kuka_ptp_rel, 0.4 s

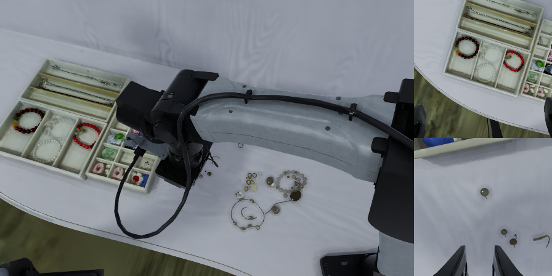R joints 60 119 96 -66 -1 -2, 200 41 68, -1 3 -100, 88 -47 -2, 22. L joints 13 77 97 -84 5 12, 273 360 300, 44 1 -90, 1 -100 0, 98. Camera 8 27 608, 44 -5 -90, -6 -100 3

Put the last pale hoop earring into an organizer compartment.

R: PTP_REL {A1 -1.45, A2 -8.72, A3 -14.36, A4 3.22, A5 0.07, A6 3.92}
R: GRIP(22.0)
